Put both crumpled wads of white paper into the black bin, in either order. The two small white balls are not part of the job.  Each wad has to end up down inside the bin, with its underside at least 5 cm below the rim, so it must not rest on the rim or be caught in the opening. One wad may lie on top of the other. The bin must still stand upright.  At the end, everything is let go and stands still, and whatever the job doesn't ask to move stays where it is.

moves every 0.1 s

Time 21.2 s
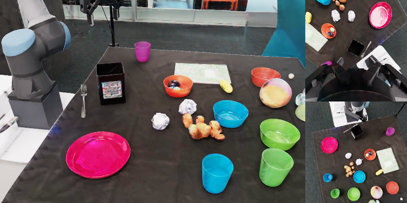C535 R458578477498600502422499438085

R504501498
R515504493500502500500
R531509485500504500500
R548517478500505500500
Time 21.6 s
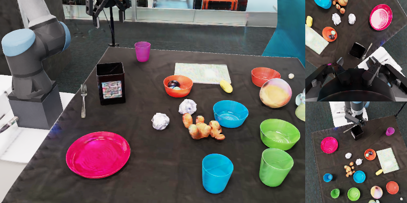C535 R465580473498600501420500440085

R561525473500506500500
R571535471499508500500
R577546471499509500500
R580557473499509500500
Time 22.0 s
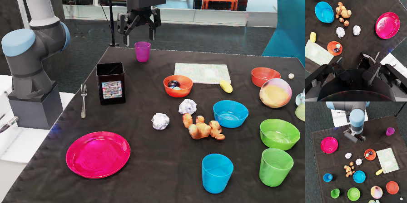C535 R492594462499600500414499448085

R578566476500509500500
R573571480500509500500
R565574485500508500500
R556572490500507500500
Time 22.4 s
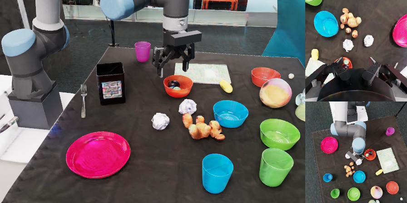C535 R518619455500600500409500458085

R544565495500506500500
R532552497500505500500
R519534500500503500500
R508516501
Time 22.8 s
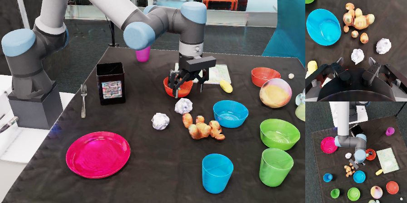C535 R529635453500600500407500463085

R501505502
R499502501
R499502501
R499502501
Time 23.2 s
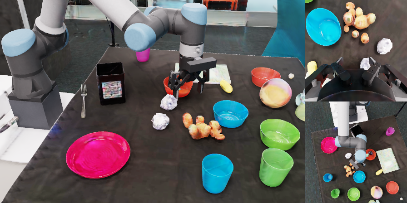C535 R529636453500600500407500463085

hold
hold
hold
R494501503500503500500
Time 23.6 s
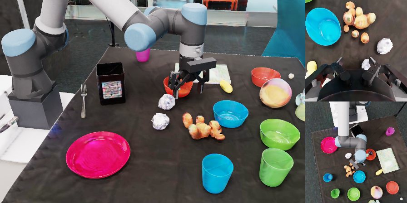C535 R529636454500600500407500464085

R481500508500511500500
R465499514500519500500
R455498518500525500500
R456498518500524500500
